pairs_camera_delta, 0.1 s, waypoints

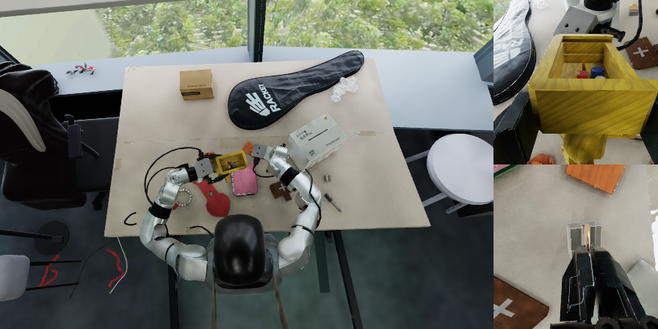R 104 -14 1072, -5 13 99, 30 -94 14, 1. L -80 4 931, 86 -25 45, 32 94 -9, 62. Camera 1039, 0 -33 -94

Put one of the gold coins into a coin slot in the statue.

R: position x=-1 y=-14 z=-39 rotation rx=-0.1 ry=+0.0 rz=-0.1 grip=-1 | L: position x=-1 y=+0 z=+1 rotation rx=+0.1 ry=-0.1 rz=+0.1 grip=-41
